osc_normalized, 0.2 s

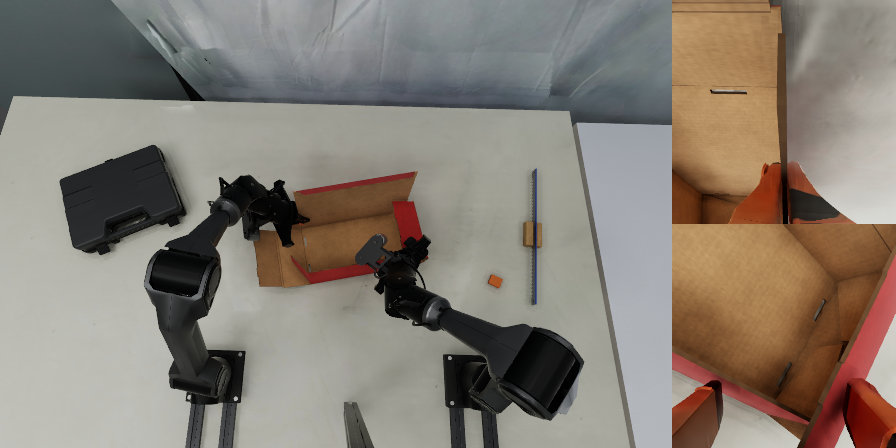R 272 -131 83, 52 -17 -84, 61 -61 51, 68. L 362 108 65, 8 -59 -80, 98 19 -5, 2. Camera 60 22 971, 31 0 -95, 2 -100 0

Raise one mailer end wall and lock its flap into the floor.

[-0.002, 0.019, -0.023, 0.085, 0.105, 0.019, -0.26, 0.000, 0.000, 0.000, 0.000, 0.000, 0.000, 1.00]
